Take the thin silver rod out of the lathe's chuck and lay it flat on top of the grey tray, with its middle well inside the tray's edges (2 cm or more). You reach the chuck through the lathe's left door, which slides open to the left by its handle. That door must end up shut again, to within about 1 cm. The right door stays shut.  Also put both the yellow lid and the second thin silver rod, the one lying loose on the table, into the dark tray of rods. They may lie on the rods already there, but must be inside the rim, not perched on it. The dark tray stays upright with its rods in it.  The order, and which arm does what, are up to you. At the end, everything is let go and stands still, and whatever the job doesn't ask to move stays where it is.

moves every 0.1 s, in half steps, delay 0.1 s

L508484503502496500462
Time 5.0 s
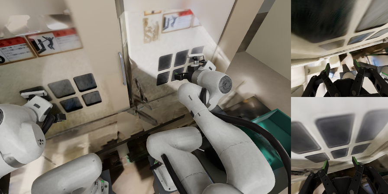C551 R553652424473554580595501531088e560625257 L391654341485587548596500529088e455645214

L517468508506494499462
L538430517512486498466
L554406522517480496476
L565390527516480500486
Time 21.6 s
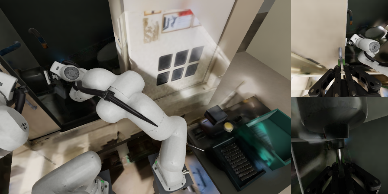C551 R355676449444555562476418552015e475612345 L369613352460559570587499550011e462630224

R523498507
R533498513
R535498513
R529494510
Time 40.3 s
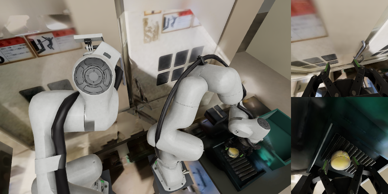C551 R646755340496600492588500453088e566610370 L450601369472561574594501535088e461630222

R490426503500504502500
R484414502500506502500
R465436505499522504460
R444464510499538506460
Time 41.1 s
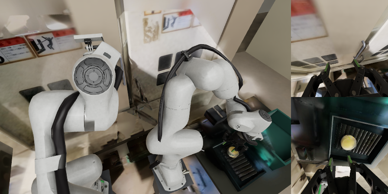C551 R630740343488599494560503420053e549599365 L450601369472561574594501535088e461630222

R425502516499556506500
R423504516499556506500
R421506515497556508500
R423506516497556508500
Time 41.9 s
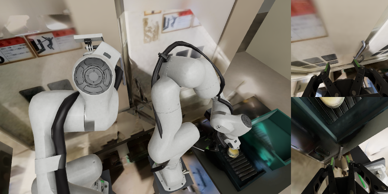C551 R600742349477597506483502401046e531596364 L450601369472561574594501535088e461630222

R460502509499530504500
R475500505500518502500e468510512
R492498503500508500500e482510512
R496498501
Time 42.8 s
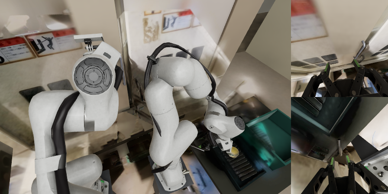C551 R591743351476597511460500408046e524598366 L450601369472561574594501535088e461630222

R490562499499496496500
R490574499499496496500
R492568501
R498554502
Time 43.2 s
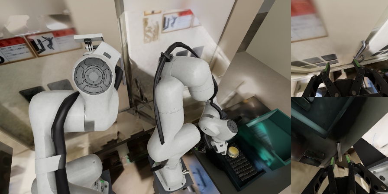C551 R588755350478597510462501408046e534598367 L450601369472561574594501535088e461630222

R500534502
R497524504
R501508504500500498460
R502504500500500498460
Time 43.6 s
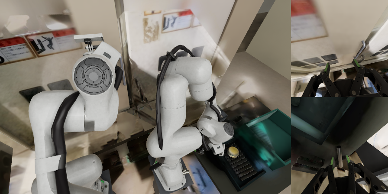C551 R588761351478597509462500408045e539603373 L450601369472561574594501535088e461630222

R500500498498498500460
R500500502500498500466
R503502510500500500475
R501502506500500500484
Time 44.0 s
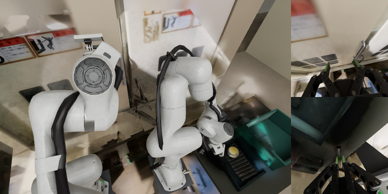C551 R588761350479597509463500407015e539603373 L450601369472561574594501535088e461630222

R500500500500500500486
R500500500500500500486
R500496498500500500486
R500496498
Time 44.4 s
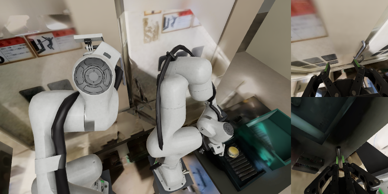C551 R588761351479597509462501407014e539603373 L450601369472561574594501535088e461630222

hold
R498498498
hold
hold
hold
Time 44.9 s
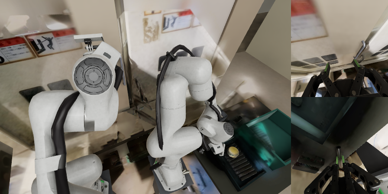C551 R588761351479597509462501407014e539602373 L450601369472561574594501535088e461630222

hold
hold
hold
R502482498
R506464497
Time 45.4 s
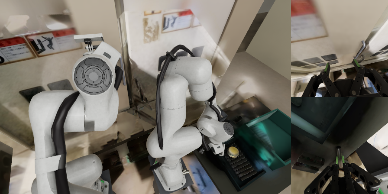C551 R588760351479597509463500407014e538601371 L450601369472561574594501535088e461630222

R508442497
R511434493
R520434489500504500490
R526438487
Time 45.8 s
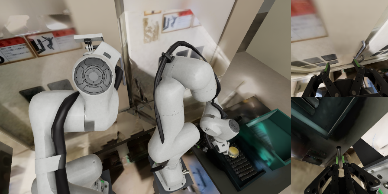C551 R590749350479597510462501408014e533594361 L450601369472561574594501535088e461630222

R552454475500508500490
R571470467500514502490
R595488457502518502490
R606496452502520502490
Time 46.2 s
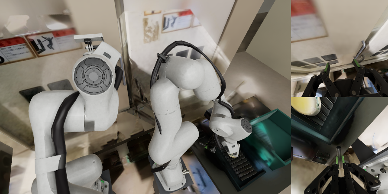C551 R599741345480598510456500410014e530595362 L450601369472561574594501535088e461630222

R605500454500520500490
R601502455498518500490
R601504457500518502490
R603504454499520504490e591540511
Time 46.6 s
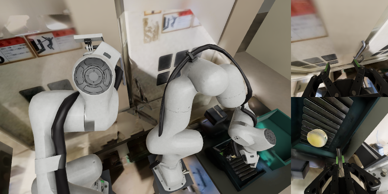C551 R621740335483597514443501418014e551595357 L450601369472561574594501535088e461630222

R605504454500520502490e590544508
R605504458500520500490
R592506464500518502490
R581506469502516502490
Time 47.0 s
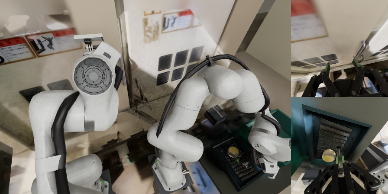C551 R644740323484598515430500429014e570604358 L450601369472561574594501535088e461630222

R555504479502510500490
R534502489502506500490
R512504500
R504506503
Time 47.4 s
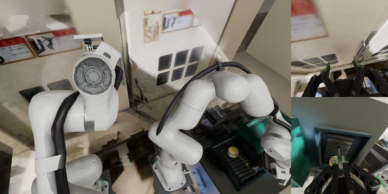C551 R654740319485597517425500434014e578609358 L450601369472561574594501535088e461630222

R500504502
hold
R502502502
R502502502
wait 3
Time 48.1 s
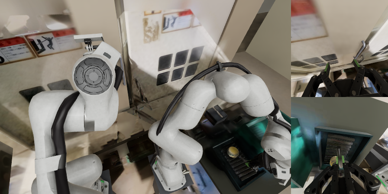C551 R655741319485597517425500434014e579610359 L450601369472561574594501535088e461630222

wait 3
R499516496
R499530492
R498550486
R500558484
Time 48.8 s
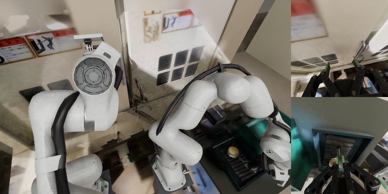C551 R654745318484597517425500434014e581612359 L450601369472561574594501535088e461630222

R499548490
R503536494
R504516501
R502510500
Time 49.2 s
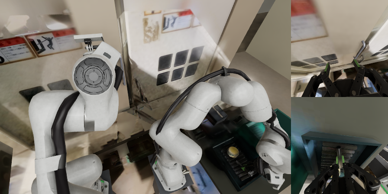C551 R654754316484597517425500434014e586617359 L450601369472561574594501535088e461630222

R500504498
hold
hold
hold
R500500500500500500522
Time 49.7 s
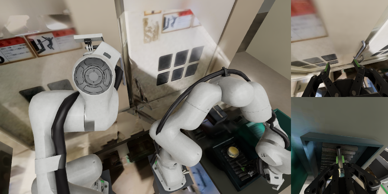C551 R654755316485597517425500434014e587618359 L450601369472561574594501535088e461630222

R500500500500500500522
R500500500500500500522
R500498500500500500514
R500498500500500500505
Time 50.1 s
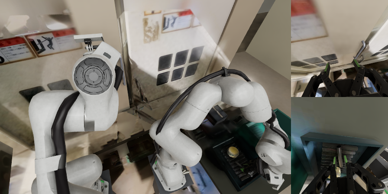C551 R654755316485597517425500434034e587618359 L450601369472561574594501535088e461630222

R500496500
R500474500
R498452500
R495418503500500500540
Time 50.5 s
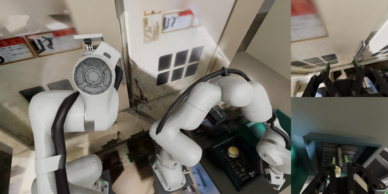C551 R655752316485597517425500434037e585616359 L450601369472561574594501535088e461630222

R494402501500500502540
R494422501500500502540
R494452501500500502540
R492486499498500502531
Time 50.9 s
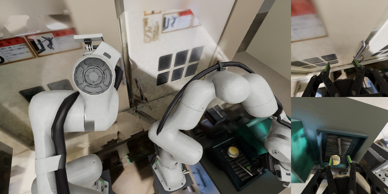C551 R655735316485597518425501434061e577607356 L450601369472561574594501535088e461630222

R496496501498500502523e495492493
R498498502500500502514e497494492
R498500498500502500506
hold
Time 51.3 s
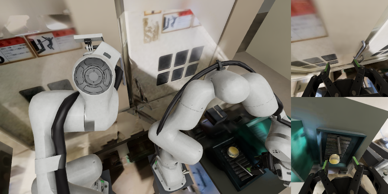C551 R654734316485597517425500434088e576606356 L450601369472561574594501535088e461630222

hold
hold
hold
hold
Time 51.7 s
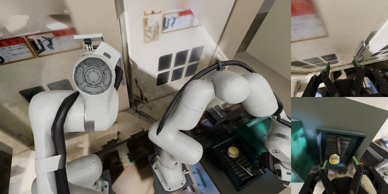C551 R654734316485597517425500434088e576606356 L450601369472561574594501535088e461630222

hold
hold
hold
hold
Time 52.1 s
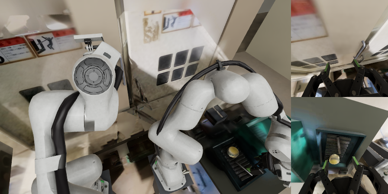C551 R654734316485597517424500435088e576606356 L450601369472561574594501535088e461630222

hold
hold
hold
hold
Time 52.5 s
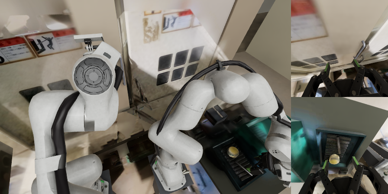C551 R654734316485597517424500435088e576606356 L450601369472561574594501535088e461630222

hold
hold
hold
hold
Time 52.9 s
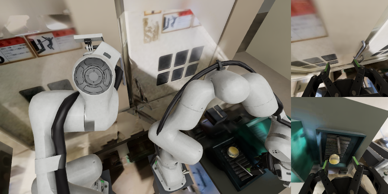C551 R654734316485597517424500435088e576606355 L450601369472561574594501535088e461630222

done
